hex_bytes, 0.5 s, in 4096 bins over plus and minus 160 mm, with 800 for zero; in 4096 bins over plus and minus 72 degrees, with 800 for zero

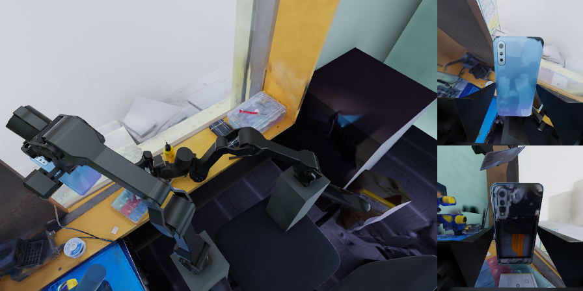R -291 783 413, -88 -25 -40, -42 3 91, 71. L -381 571 339, -48 84 26, 48 0 88, 72. Camera 903, 0 82 58, 100 0 0

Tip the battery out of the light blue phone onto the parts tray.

92F7F19397C860D8174D2800800800800800800328
